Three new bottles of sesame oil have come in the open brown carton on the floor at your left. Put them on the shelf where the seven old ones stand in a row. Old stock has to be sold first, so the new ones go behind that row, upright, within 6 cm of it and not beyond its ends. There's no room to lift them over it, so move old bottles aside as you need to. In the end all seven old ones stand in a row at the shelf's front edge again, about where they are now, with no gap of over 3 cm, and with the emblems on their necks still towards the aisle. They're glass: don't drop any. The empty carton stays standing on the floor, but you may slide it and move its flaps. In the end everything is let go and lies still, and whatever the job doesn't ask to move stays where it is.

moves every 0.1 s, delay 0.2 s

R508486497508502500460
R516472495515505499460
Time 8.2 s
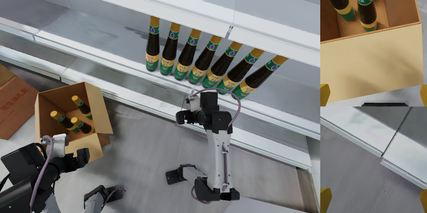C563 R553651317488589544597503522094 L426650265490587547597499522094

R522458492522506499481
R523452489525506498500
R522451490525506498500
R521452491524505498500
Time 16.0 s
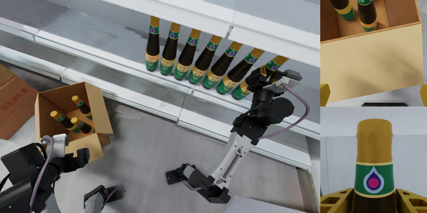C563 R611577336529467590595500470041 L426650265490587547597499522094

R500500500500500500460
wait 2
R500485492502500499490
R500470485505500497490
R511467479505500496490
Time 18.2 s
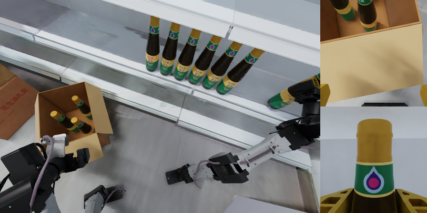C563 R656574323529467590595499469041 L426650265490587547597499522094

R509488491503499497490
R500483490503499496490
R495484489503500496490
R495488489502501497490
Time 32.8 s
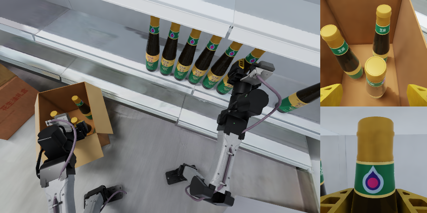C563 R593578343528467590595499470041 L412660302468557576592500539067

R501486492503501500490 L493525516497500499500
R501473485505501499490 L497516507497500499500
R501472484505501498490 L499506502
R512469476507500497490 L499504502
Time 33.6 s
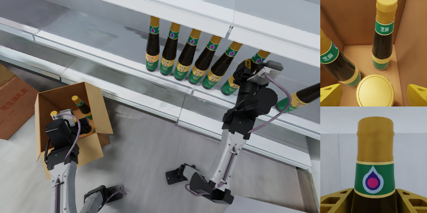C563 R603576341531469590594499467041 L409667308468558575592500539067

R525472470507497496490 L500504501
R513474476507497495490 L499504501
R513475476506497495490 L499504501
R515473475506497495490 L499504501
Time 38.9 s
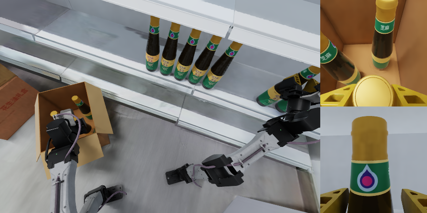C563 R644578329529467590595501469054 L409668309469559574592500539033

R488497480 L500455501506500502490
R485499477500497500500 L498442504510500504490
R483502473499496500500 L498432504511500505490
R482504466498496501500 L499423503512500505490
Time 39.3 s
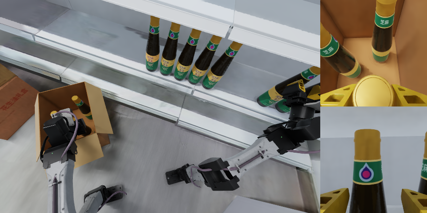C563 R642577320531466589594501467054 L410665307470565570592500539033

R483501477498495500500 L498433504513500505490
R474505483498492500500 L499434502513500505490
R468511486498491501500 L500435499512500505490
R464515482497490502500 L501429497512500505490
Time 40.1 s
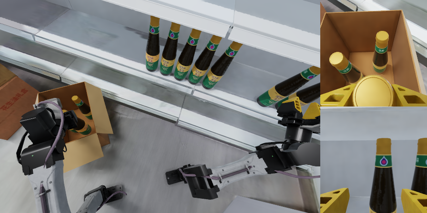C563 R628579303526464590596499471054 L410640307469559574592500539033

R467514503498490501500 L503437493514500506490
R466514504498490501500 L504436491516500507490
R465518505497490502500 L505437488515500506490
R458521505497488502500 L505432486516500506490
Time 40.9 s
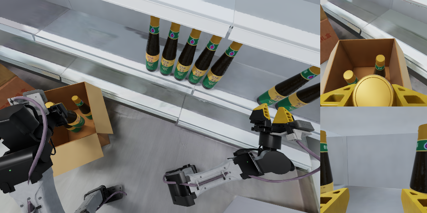C563 R606587301514464592599499485054 L412617304466547581592500539033

R468514504498490501500 L507439484516500506490
R467514504498490501500 L508439484516501506490
R466518505497490502500 L509439483516501506490
R461521505497489502500 L511434482517501507490
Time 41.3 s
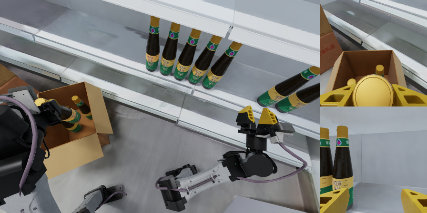C563 R594591300506464593600499493054 L413606302464540585592500539033

R472515504498492500500 L510441483516501506490
R471514503499492499500 L521452488515506505490
R470517504498492500500 L531463495513511504490
R463519503498491500500 L540468500512514503490
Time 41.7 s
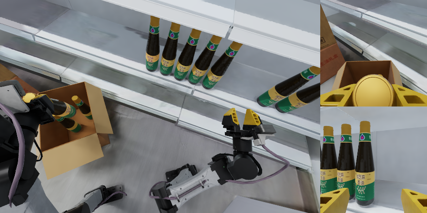C563 R582595300498465594600500502054 L414595300463532587592501539033

R473511501499495498500 L533468497512512503490
R474511501500496497500 L533469497512513503490
R472515502500495498500 L536471498512514503490
R464517502501494498500 L541472501512516502490
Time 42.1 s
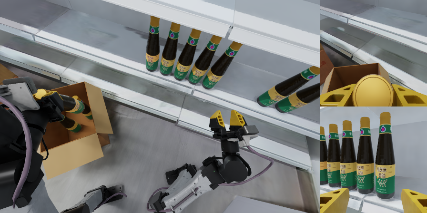C563 R571600300490466594599502511054 L423594304474530592596500527033

R476510501501497496500 L533476498510513502490
R478508501502499496500 L532479497509513501490
R475512502501499497500 L534480499509514502490
R466515501501497497500 L539481502509516502490
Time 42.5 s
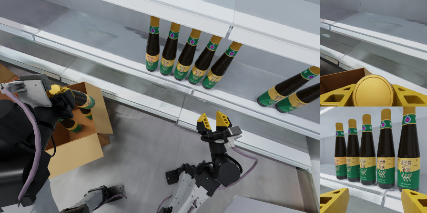C563 R559605300481467592598503521054 L433592307487527595599499514033

R483509501502503496500 L531481498509514501490
R488510504501506496500 L530484498507514502490
R482514506500504497500 L531487500506515502490
R471518505500500497500 L536489502506517503490
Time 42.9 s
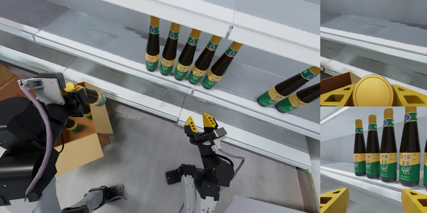C563 R547608298472465589595502531054 L442593311499526597600499502033

R485514506500505497500 L529487499506515502490
R486514506499507497500 L528490498505515502490
R478514504499504498500 L527492497504515503490
R467519504499500497500 L531496497502517504490
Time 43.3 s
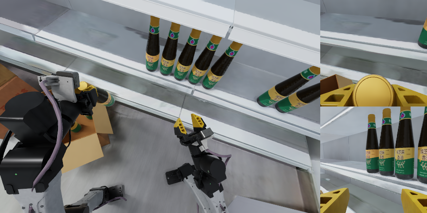C563 R537612298466464587593502537054 L450596314511528595599499489033

R477520509497502495500 L526493496503514503490
R473523510496502493500 L525495495502515503490
R466519505498498495500 L525492494503515503490
R456522503498494494500 L528494494502517504490
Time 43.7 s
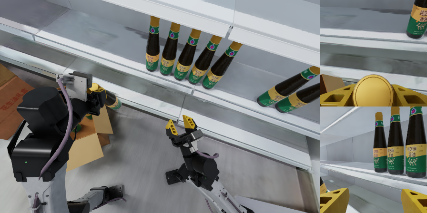C563 R529615298464463586592504540054 L456602317521535591597499478033

R465521504498497493500 L524488493505515503490
R464520503498496493500 L524484493506515502490
R461518500500494495500 L525483491506516502490
R453522499500492495500 L529488492504518502490
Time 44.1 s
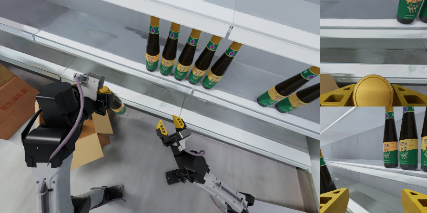C563 R519619298460464584590504544054 L462609319529544585595499467033

R462521499499493493500 L524484492506515501490
R462521502499493493500 L527487493505517501490
R461517503500491496500 L531489493504519502490
R460518503500491495500 L530488493504519502490
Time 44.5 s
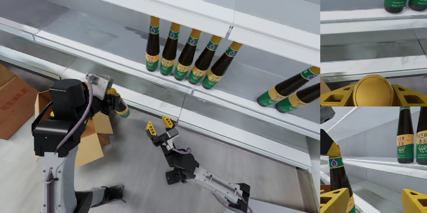C563 R509624299455464582587504549054 L467615321537551578590499457033

R464519504500490494500 L534490492504518501490
R471512503501490496500 L533489489505515501490
R476507502501490498500 L532486485505514501490
R479507503501491498500 L527486485505512500490
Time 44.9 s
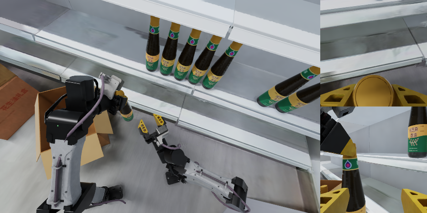C563 R499629302451467581585501552054 L476621322545558568584498445033

R482505502501492498500 L521485489505510500490
R485503500501493498500 L514481491507507499490
R485502501501493498500 L509479492507506498490
R485501502501493499500 L506476491508504498490
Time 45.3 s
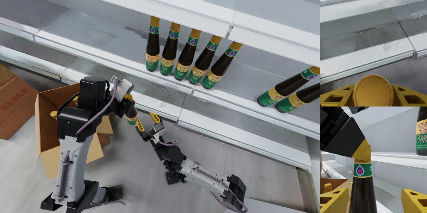C563 R496631304448468579583501555054 L482625320549562561579497439033

R484501504501493499500 L505475491509504498490
R484500503501493499500 L505475491509504498490
R485499503502493499500 L505475491508504497490
R485496502502493500500 L505475491508504497490
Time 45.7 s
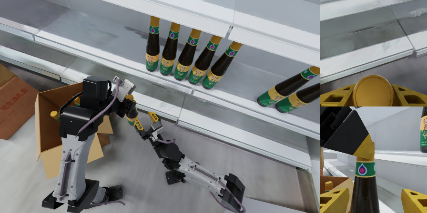C563 R495633307446469578582500557054 L482625320549562561579498439033

R486495501502493500500 L505475491508504497490
R487494499502494500500 L505474491508504497490
R489492498502494501500 L505475491508504497490
R490491498502495501500 L505478492507504497490
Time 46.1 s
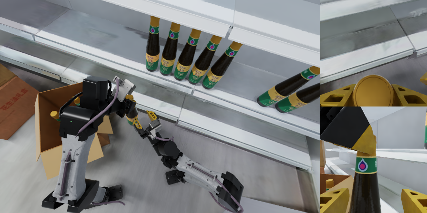C563 R493635308444469577581500558054 L482624320549562562579498439033

R491491498502495501500 L505482492506504498490
R491491497502496500500 L505482492506504498490
R492491497502496500500 L505482492506504497490
R492491497502496500500 L505482492506504497490
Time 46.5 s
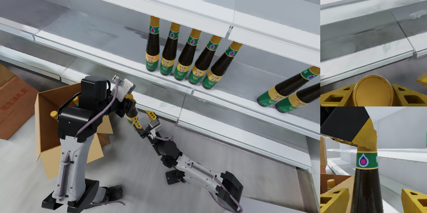C563 R493635308444469577581500559055 L482623320549561562579499439033

R492490497502496500500 L505482492506504497490
R492490497502496500500 L505482492506504497490
R492491497503496500500 L505482492506504497490
R492491497503496500500 L505482492506504497490
R492491497502496500500 L505482492506504497490
R492491497502496500500 L504484491505503498490
R492491498502496500500 L503486491504502498490
R492491497502496500500 L502487492504502499490
R492491497502496500500 L501487492504501499490
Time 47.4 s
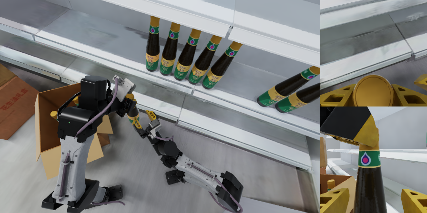C563 R493635308444469577581501559055 L483622320551559562578499437033

R492491497502496500500 L500487493504501499490
R492491497502496500500 L500487493504501499490
R492491497502496500500 L500487493504501499490
R492493498502497500500 L500487493504501499490
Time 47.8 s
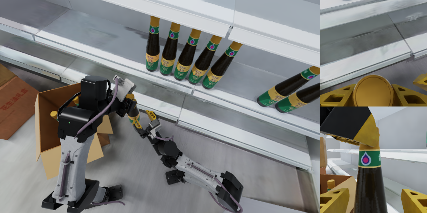C563 R493634308444469576580501560055 L484622320552559562577499437033

R494497499 L500487493504500499490
R496500499 L500487493504500499490
R497499499 L499487493504500499490
R498499499 L499488493503500499490
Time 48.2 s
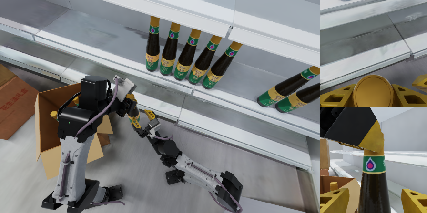C563 R491633308442468575579500561055 L484622320552559562577499436033

R498499499 L499488492503500499490
R498499499 L499488493503500499490
R498498499 L499488493503500499490
R498498499501499500522 L505487482503500500490
R498498499501499500522 L510487474503500500490
R498499499501499500510 L512488469
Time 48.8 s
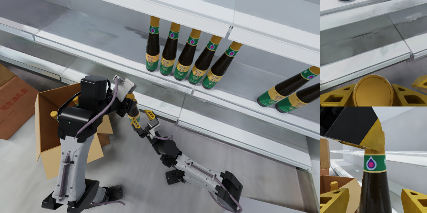C563 R491633308442468575579500561066 L484622320552559562577499436033

L506492476
L503497484500496499490
L502503491499495500490
L502505491498495501490
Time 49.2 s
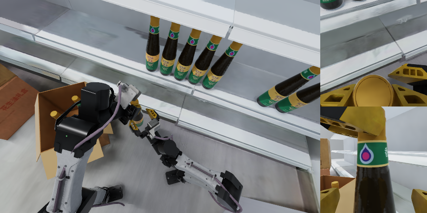C563 R491633308441468574578500562076 L489617311555555562574502433033

L501504491498496501490
L500501491499496500490
L499500491499495500490
L499500491499495500490
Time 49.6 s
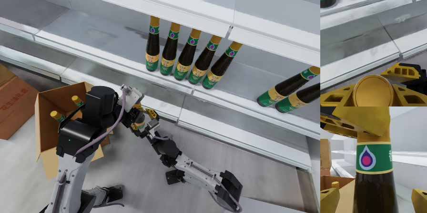C563 R491633308441467574578500562076 L492618309555557562574501433033

L500500492500496500490
L498501494500496500490
L496501497500496500490
L495502499499495501490
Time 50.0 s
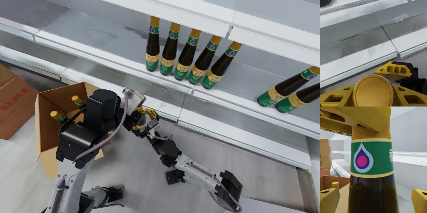C563 R491633308441467574578500562076 L494618306555556562574501433033

L495502500499495501490
L495501499499496501490
L495501499499496500490
L495501499499496500490
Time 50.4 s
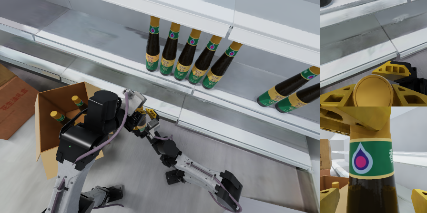C563 R491633308441467574578500562076 L494618306554557562575501434033

L495500500500496500490
L495501500500496500490
R501491496 L495501500500496500490
R502483492 L495501499500496500490
R503484492 L495501499499496501490
R504487493 L495500499499496501490
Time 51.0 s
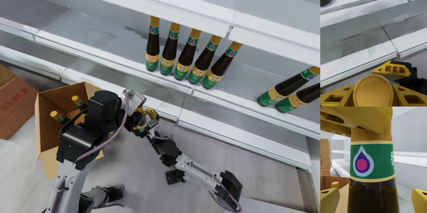C563 R490632308440469574578499562076 L494618306554557562575501434033

R503496497 L495500499500497500490
R502500499 L495498500500497500490
R502500498 L495498500501497500490
R503499498 L495498500500497500490
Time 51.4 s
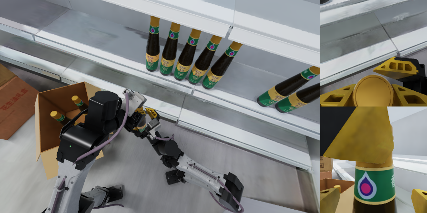C563 R490629306440467573578499563076 L493619306554557562575501434033

R503498498 L495498499500497500490
R502499499 L495498500500497500490
R502500499 L495498500500497500490
R502500499 L495498500501497500490
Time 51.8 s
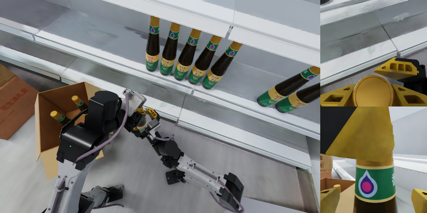C563 R491628306441467573578499562076 L493619306554557562575501434033

R502500499 L495498500500497500490
R502500499 L495498499500497500490
R502500499 L495498500500497500490
L495498500500497500490
L495498500500497500490
L496498499500497500490
L496498499500497500490
L496498500501497500490
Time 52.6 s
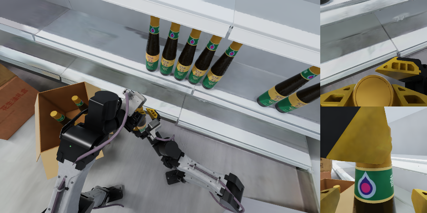C563 R491628306441467574578499562076 L493619306554557562575501434033

L496498500501497500490
R500501500499500500460 L495498500501497500490
R500501500499500500460 L496498500501497500490
R500500500500500500460 L496498500501497500490
R500500500500500500460 L496498500500497500490
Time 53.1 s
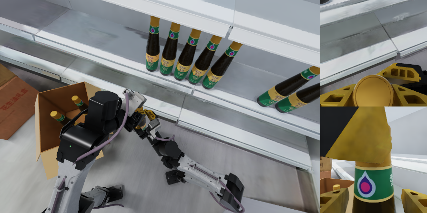C563 R491628306441467574578499562042 L493619306554557562575501434033

R500500500500500500460 L495498500500497500490
R500500500500500500460 L496498500501497500490
L496498500501497500490
L496498500501497500490
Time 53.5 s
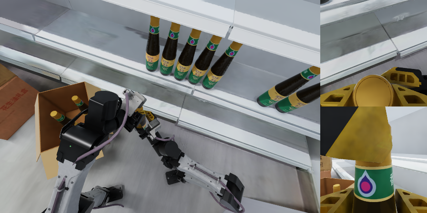C563 R491628306441467574578499562041 L493619306554557562575501434033

L495498500501497500490
L496498500500497500490
L496498500500497500490
L496498500501497500490
L496498500501497500490
L496498500501497500490
L496498500500497500490
R502492499501500502490 L496498500501497500533
R503484497503500504490 L496498500501497500533
R503483497503500505490 L495499499500497500527
R505478496504499507490 L496509501496497501500
R505478495504499506490 L488521495494496502500
R505478496504499506490 L479529487493496503500
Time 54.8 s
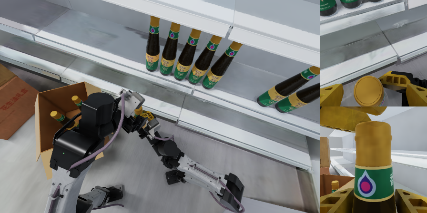C563 R491630306441470575579499561041 L493613304555552566575504434065

R505477495505499507490 L472535477492496503500
R505476495505499507490 L479530485493497503500
R517468495505500507490 L477532496493494503500
R530460495505502507490 L472537506491491503500
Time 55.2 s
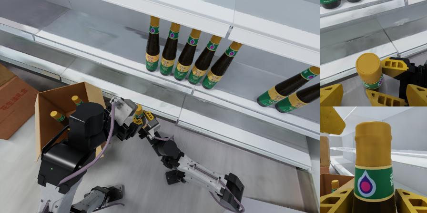C563 R491631306441471576579499561041 L486614296554550568577503436065

R541448493507503508490 L464542508489487504500
R537443492509503511490 L473536507490490504500
R537438491510502512490 L473533509492489503500
R537439491509501510490 L469533513492487503500
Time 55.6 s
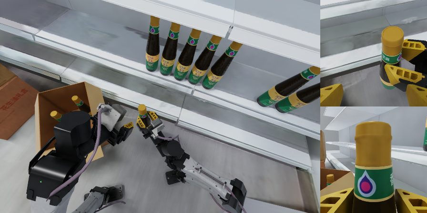C563 R498629307444474579582497557041 L477618295548551572583503444065

R544439492508502509490 L464536515490484502500
R535441489509501510490 L472534513490487502500
R535438486511500511490 L470534513489486502500
R536441486510499510490 L465535514489484502500
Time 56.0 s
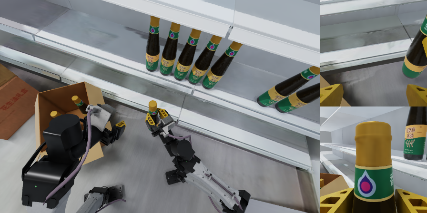C563 R509622308449474582585496552041 L469620297540550577588503453065

R541442488509501508490 L460536515490481501500
R532445485510499509490 L468534513490484501500
R531443482511498509490 L467534511489484500500
R533445482510498507490 L464535512489483500500
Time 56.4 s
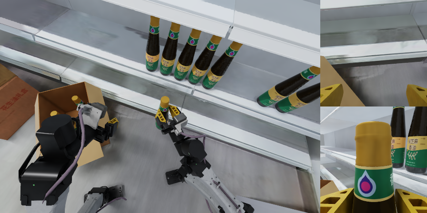C563 R519614309454473584588497547041 L460622299530550581593503464065

R539444484510500507490 L459537513489480500500
R529447481511498507490 L467535511489484500500
R527447478511497506490 L465535510489483499500
R528450478510496504490 L462536511490482499500
